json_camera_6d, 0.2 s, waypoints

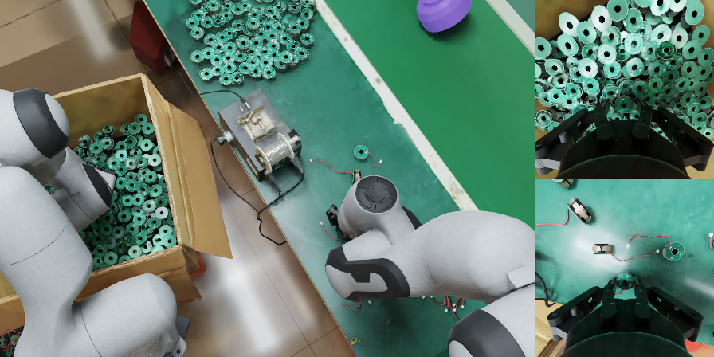R 183 130 1179, 1 32 95, 76 62 -21, 32. L -449 60 1382, 0 32 95, -20 93 -31, 55. Camera 1192, 0 -32 -95
{"right": {"position": [0.183, 0.130, 1.179], "rotation": [0.653, -0.719, 0.237, 0.757, 0.618, -0.212], "gripper": 0.032}, "left": {"position": [-0.449, 0.060, 1.382], "rotation": [0.980, 0.187, -0.064, -0.197, 0.930, -0.310], "gripper": 0.055}}

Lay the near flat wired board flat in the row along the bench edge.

{"right": {"position": [0.178, 0.128, 1.170], "rotation": [0.673, -0.703, 0.231, 0.740, 0.637, -0.218], "gripper": 0.000}, "left": {"position": [-0.449, 0.060, 1.382], "rotation": [0.980, 0.189, -0.065, -0.199, 0.929, -0.311], "gripper": 0.055}}
